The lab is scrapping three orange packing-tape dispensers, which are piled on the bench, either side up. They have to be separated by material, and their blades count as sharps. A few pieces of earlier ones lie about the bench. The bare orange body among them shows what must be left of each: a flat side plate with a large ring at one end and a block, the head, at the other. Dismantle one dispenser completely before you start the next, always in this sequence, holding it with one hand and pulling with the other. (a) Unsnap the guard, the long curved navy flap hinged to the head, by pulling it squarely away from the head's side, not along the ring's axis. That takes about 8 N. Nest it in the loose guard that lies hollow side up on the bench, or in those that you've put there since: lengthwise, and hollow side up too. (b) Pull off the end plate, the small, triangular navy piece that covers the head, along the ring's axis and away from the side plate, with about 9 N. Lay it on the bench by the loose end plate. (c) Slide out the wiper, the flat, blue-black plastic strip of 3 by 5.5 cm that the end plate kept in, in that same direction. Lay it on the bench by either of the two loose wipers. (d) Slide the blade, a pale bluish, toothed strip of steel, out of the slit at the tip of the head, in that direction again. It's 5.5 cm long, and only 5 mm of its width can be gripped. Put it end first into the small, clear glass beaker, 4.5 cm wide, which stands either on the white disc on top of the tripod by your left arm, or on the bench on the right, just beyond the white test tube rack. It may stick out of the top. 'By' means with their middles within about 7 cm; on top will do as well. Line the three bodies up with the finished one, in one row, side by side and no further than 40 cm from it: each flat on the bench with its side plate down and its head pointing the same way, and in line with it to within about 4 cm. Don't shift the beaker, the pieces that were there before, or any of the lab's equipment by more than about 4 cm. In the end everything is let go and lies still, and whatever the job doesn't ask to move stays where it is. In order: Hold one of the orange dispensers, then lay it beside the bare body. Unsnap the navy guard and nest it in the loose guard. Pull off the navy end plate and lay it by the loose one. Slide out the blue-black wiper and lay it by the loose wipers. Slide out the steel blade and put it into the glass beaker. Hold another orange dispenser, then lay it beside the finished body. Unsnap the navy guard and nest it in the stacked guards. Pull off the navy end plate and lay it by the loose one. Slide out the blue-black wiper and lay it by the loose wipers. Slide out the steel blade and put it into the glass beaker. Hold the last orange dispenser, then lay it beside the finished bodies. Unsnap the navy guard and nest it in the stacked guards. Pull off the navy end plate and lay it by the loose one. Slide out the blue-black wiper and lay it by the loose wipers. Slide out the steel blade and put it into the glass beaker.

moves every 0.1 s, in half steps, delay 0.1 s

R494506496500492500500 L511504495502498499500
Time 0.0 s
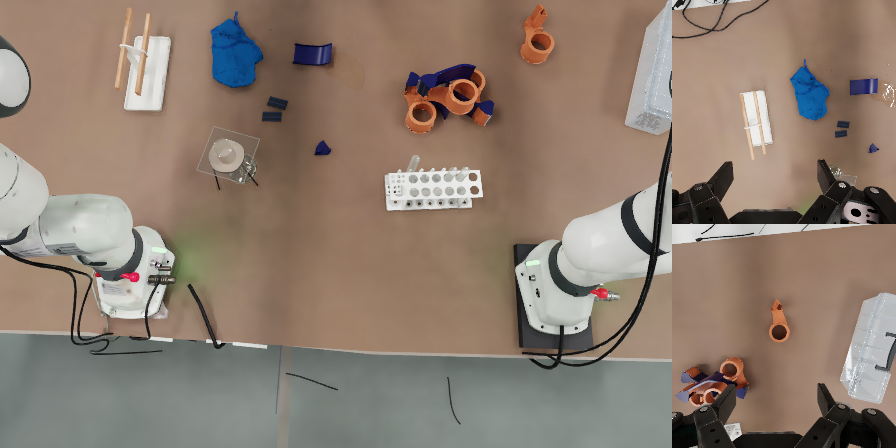C576 R645685448500600499600500493088e637624329 L388673443504600496599495488089e375622328

R489512492500486500500 L522508491501496497500
R480520487500476500500 L530510488503494496500
R478524482500468500500 L528510489503494496500
R472528480503464501500 L533512486503494496500
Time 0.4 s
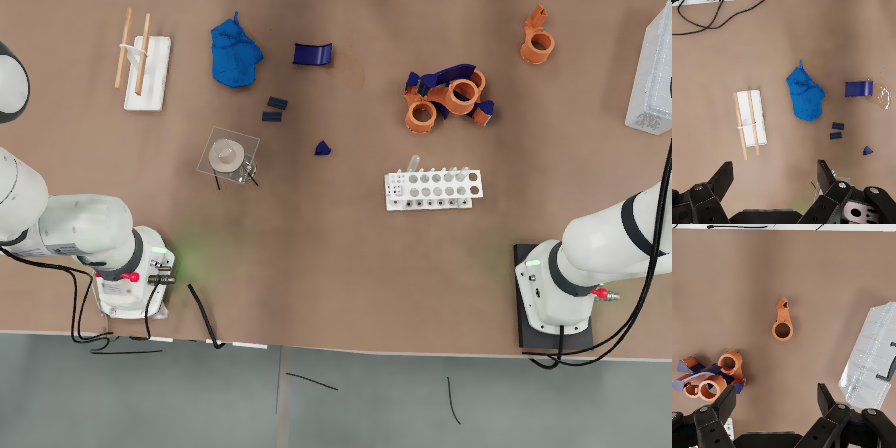C576 R641689446500600498600500509088e636623327 L392675441506600498599493491089e376621326

R472532480503464501500 L540514482502492495500
R473532477502464499500 L547516481504492494500
R473532477500462500500 L544516481504492494500
R471530478500462500500 L544518481504492494500
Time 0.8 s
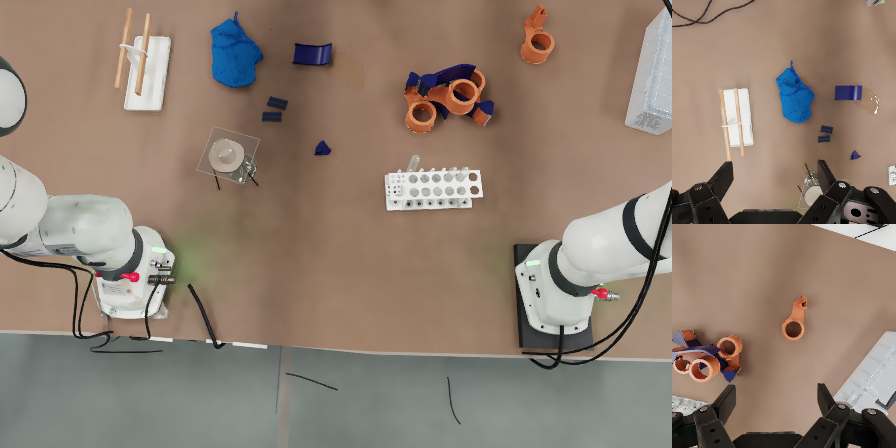C576 R635696442500600499593500536088e636622323 L402678437510599500599490496089e377619321

R471530478501462502500 L547518481504492494500
R470530479503462501500 L547518481504490494500
R471532478503462501500 L546516480504490494500
R471530478501462502500 L546516480504492494500
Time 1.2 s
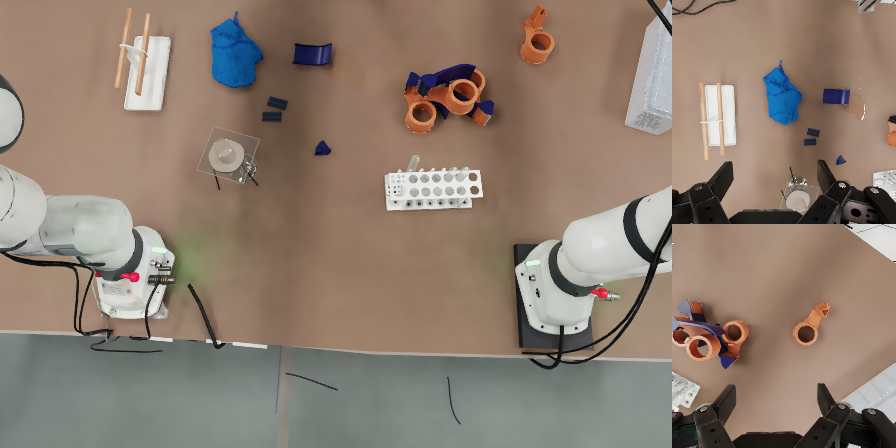C576 R628703437499600499577501564088e635620319 L413682433515599503599485503089e378618315

R471530478501462502500 L544516481502492495500
R470530479503462501500 L547518481502490495500
R470532479503462501500 L547516481504490494500
R471530478502464499500 L547516481503492492500
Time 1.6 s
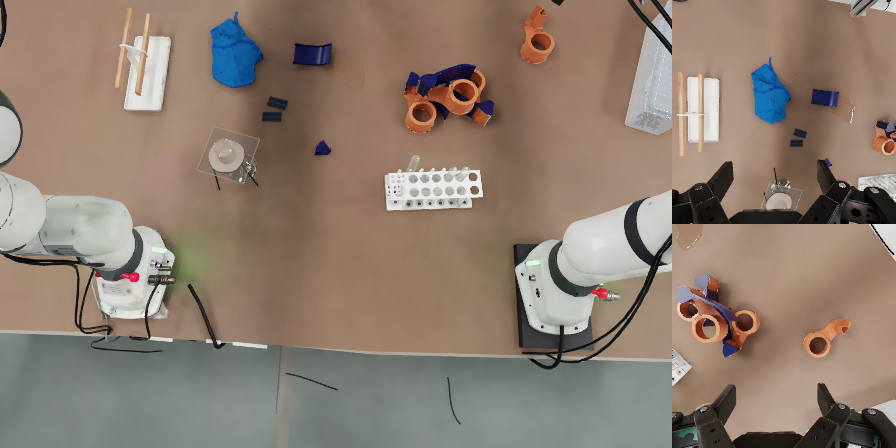C576 R622710433499600500556501583088e634619316 L423685429519598505598480509089e379617310

R472530480500464500500 L546516480503492492500
R471530478500462500500 L545516482502492495500
R471530478501462502500 L546518480502492495500
R472530480503462501500 L546516480503490492500
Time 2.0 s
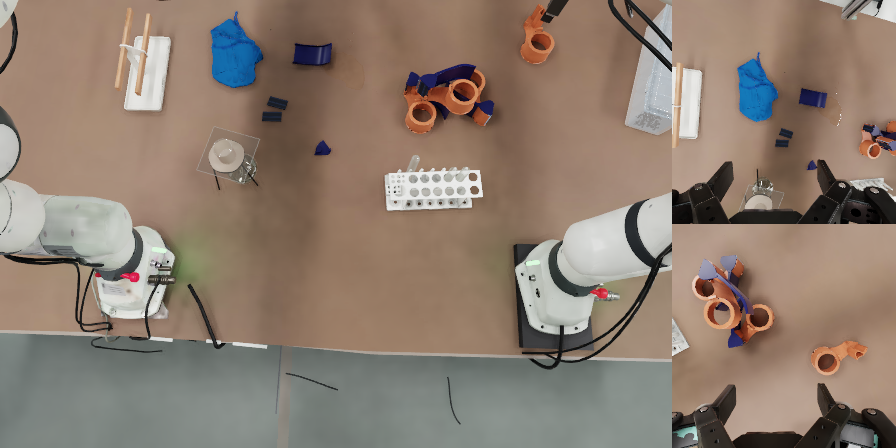C576 R616716429499600499530501595088e633619314 L432689425524597507596476515089e380617307

R470530479503462501500 L545516482503490492500
R470532479503462501500 L544516481504492494500
R471530478501462502500 L548516481502492495500
R472530480501462502500 L547516481501490493500
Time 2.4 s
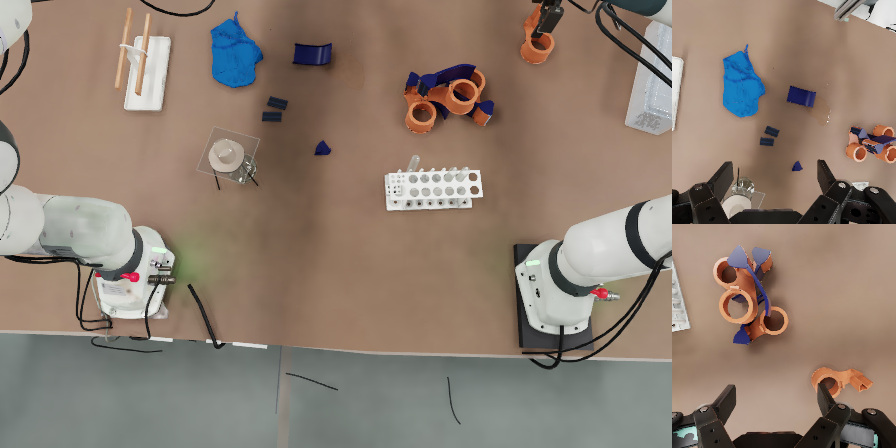C576 R611722425499600500505500600088e633618312 L441691422527596510594471519089e381617304

R470530479501462502500 L545516482501492493500
R470530479503464501500 L545516482503492492500
R471530478502464499500 L546516480503492492500
R471530478502462499500 L546516480501492493500
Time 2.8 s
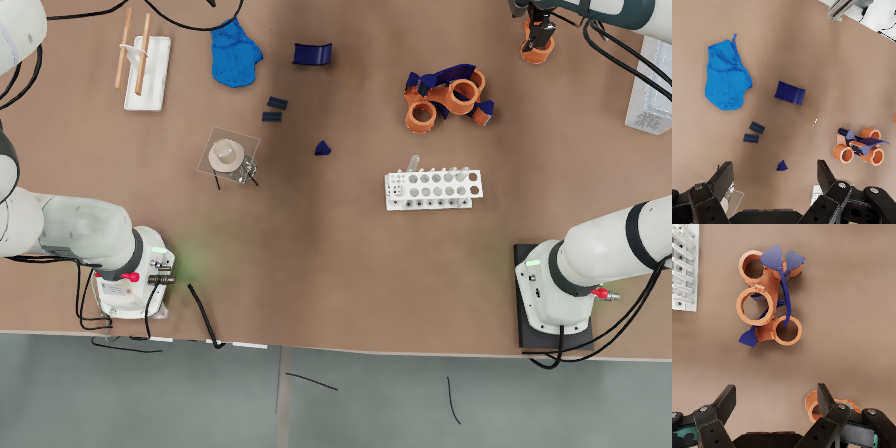C576 R605728421499600500477500597088e632618312 L451695418532594512591466525089e381617302

R471530478502462499500 L547516481501490493500
R472532480503462501500 L546514484501490493500
R472530480501462502500 L547518481501492493500
R471530481501462502500 L544516481501492493500
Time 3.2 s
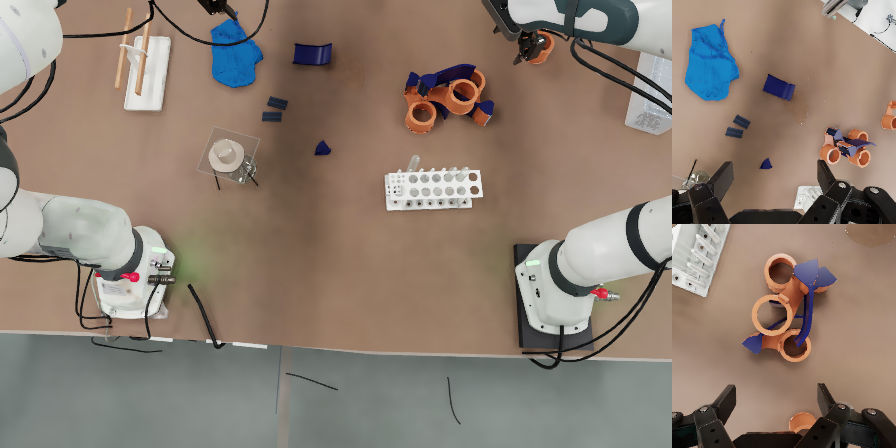C576 R599735416499600500450499587088e631618312 L460698414535592514587462530089e382617300

R469530482501462502500 L545516482503492492500
R469532482503462501500 L547516481501492493500
R471532481502464499500 L547516481501492493500
R471532481502464499500 L547514483501492493500
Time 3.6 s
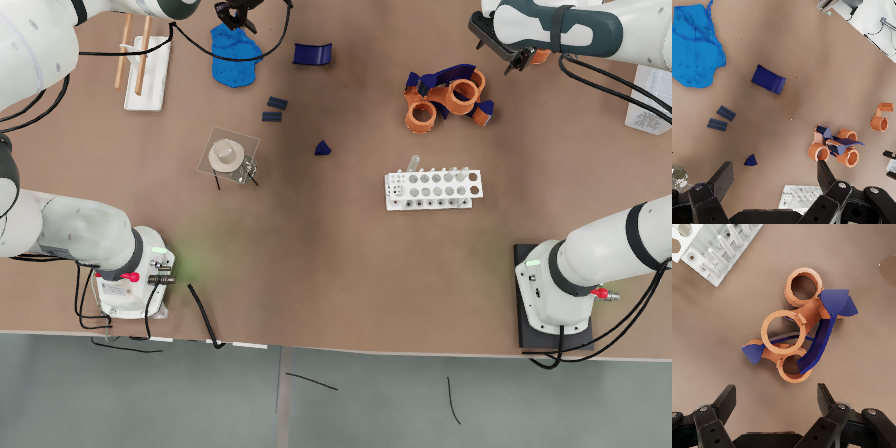C576 R592741412498600501428498569088e629619312 L470701410539590517583457535089e383617300

R471532481500462500500 L546518484501492493500
R474530484501464502500 L543516483501492493500
R478524486501472502500 L536512487501494493500
R481518489503478501500 L526510489500496496500
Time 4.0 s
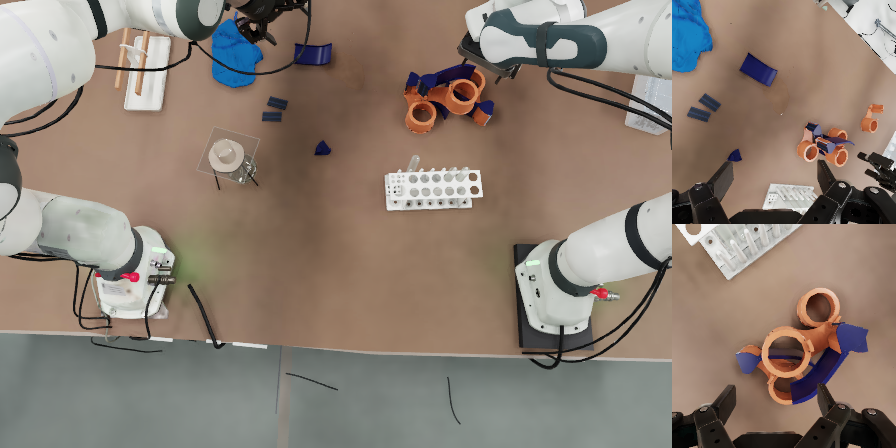C576 R587747409498600501413498549088e628619314 L479704406543588520579453539089e384617301

R489510492500488500500 L513506496
R493508495500490500500 L514504497501496497500
R492510497500488500500 L514504497
R488512495502488499500 L517508494501498497500
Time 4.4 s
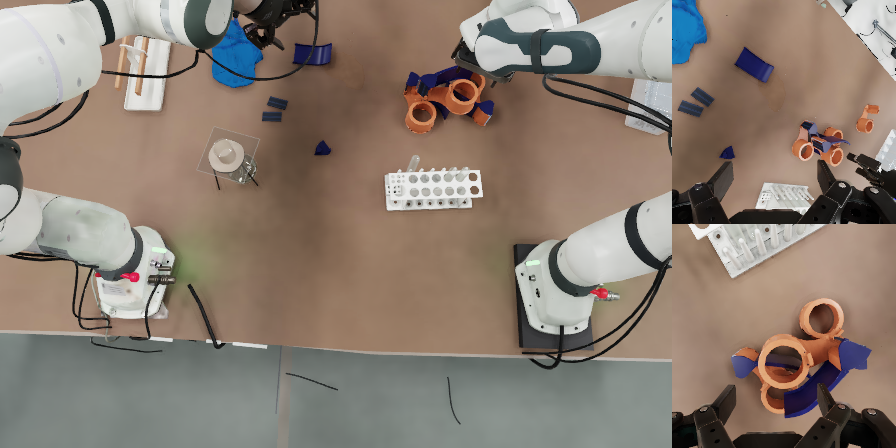C576 R585749407498600500408498540088e627619314 L482705405544587521577452541089e385617301

R490510494502488499500 L513506496
R493508495500488500500 L513504498501498497500
R494508496501490502500 L515504495501496497500
R492508497501492502500 L513506496
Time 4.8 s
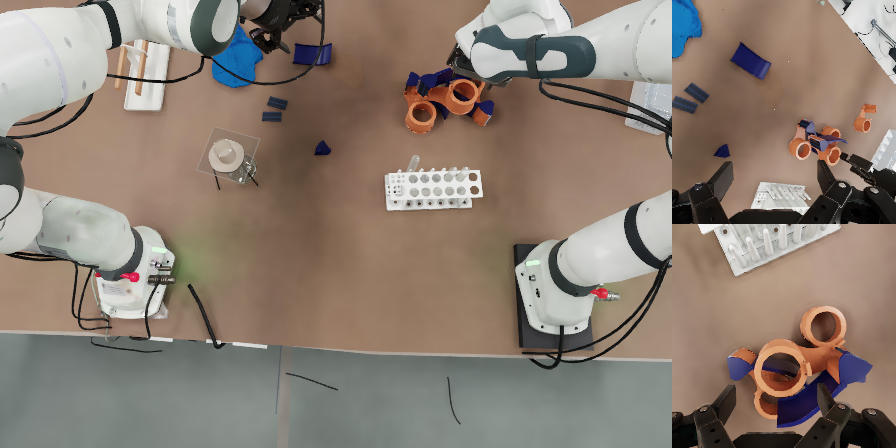C576 R583751406498600501405498532088e627619315 L485706404545587521576450542089e385617302

R494506496 L507504496
hold
hold
hold
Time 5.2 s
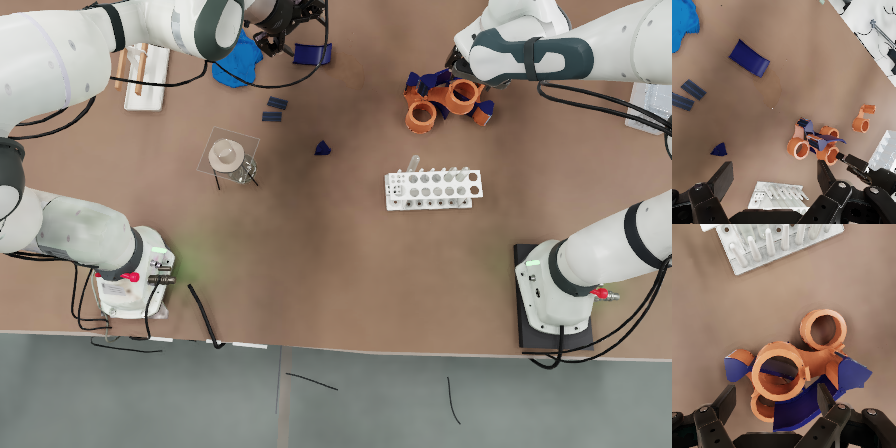C576 R582752406498600501405497531088e626620316 L486707404545587522576450542089e386617302

hold
R497528499499500498500
R496550497496500497500
R496548500
R497532504
R501520502
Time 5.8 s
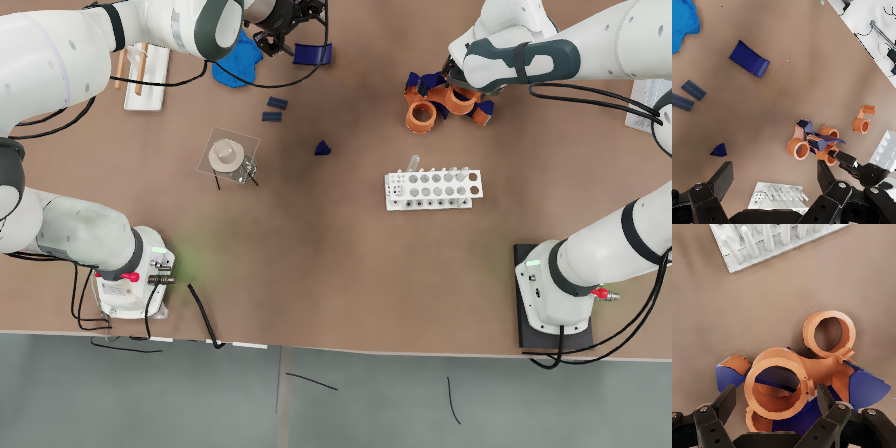C576 R581760405498600499405499531088e624622322 L486707404545587522576450542089e386617302

R502530499
R501530502
R501520502
R501512502
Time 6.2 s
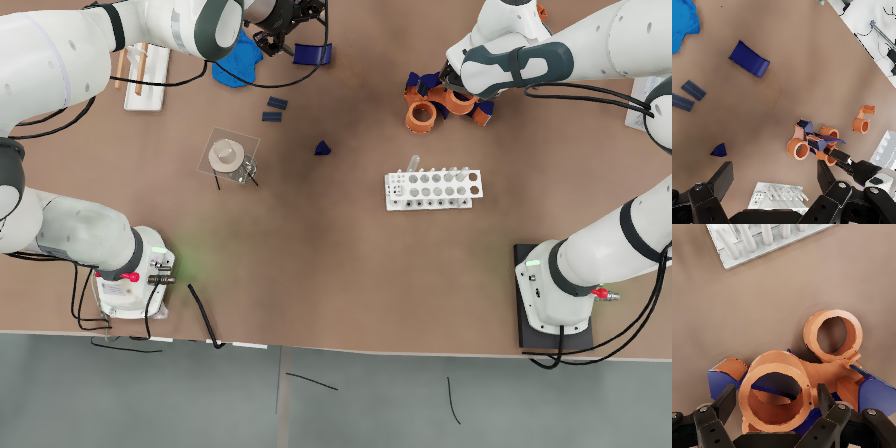C576 R581766405499600499405499531088e623623325 L486707404545587522576450542089e386617302

R501514502
R501516502
R503516501
R503510501
